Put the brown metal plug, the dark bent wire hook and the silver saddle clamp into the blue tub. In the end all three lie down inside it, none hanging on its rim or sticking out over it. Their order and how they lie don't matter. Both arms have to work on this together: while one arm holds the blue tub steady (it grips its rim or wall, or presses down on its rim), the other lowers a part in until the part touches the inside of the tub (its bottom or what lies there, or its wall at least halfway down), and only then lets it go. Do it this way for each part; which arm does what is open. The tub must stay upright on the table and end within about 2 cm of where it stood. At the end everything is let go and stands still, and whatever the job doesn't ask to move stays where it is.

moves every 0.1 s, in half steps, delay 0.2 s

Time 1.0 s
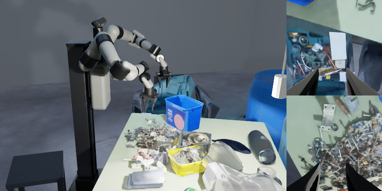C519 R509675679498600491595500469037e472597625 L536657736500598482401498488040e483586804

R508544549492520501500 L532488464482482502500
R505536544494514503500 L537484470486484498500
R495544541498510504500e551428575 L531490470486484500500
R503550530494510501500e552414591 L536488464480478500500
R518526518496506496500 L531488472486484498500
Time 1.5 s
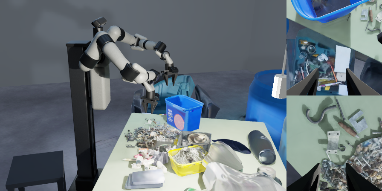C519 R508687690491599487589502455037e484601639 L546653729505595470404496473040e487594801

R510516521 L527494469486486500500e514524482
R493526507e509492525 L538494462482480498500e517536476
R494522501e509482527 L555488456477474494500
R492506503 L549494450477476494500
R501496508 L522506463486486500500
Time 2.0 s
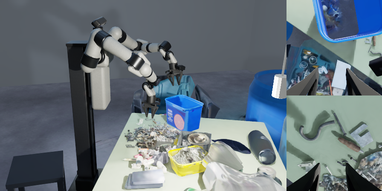C519 R510694692492599485588500452037e490591649 L556649723514590459410495458040e491602797

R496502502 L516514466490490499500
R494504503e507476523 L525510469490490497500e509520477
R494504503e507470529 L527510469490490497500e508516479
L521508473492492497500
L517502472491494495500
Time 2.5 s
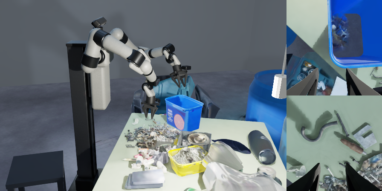C519 R510694693492599486588500452037e491588653 L564651716523585452416492446040e493613791

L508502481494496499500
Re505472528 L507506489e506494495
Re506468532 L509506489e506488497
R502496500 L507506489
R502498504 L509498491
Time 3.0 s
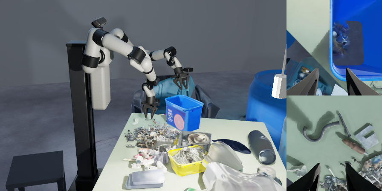C519 R509694693491599486588501452037e491585656 L566653711525583449418491444040e494616788

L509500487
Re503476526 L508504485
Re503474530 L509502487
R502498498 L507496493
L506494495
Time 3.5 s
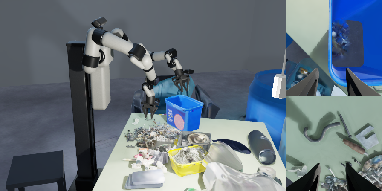C519 R510694693492599486588501452037e491582659 L566656710524583449418490444040e494615787

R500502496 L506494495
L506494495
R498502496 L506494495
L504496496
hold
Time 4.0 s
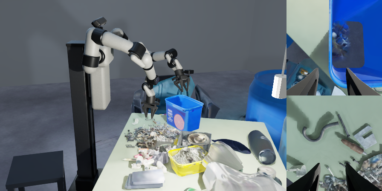C519 R510694693492599486588500453037e492580660 L567655710525582449418490444040e495615786

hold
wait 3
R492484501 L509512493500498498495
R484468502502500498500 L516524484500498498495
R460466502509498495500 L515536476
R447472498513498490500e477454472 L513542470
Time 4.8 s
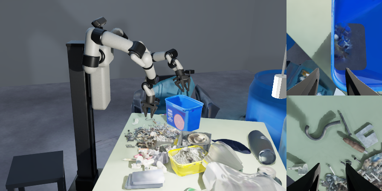C519 R508692694491599486588501453037e491578660 L569656709527582450418492443037e495616785

R459484491507500493500e483462488 L507526477
R469498495505498491500 L500514482
R474506503507498489500 L501510488
R460512498508498495500 L499512490
R470512497506498495500 L497510490
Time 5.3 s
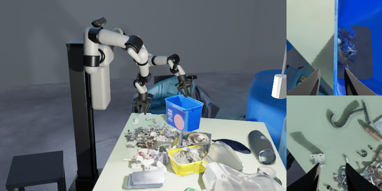C519 R498688695497600495589501454037e487571656 L572663704528582450419493442035e497618780

R480506500505498493500e498496498 L497508490
R486504500e499492506 L495508492
R494506497 L495506494
R500508504 L495506494
R498510500 L495506492
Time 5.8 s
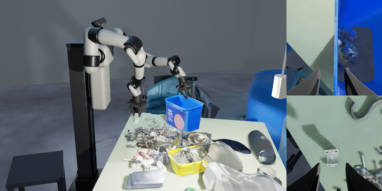C519 R491691694498600500589501454037e487571654 L573665703528582451419493442035e497618779

R502510498 L493506493
R500510500 L493506495
R498512500 L495506494
R500508500502498498500 L495506494
R504504500 L493506495
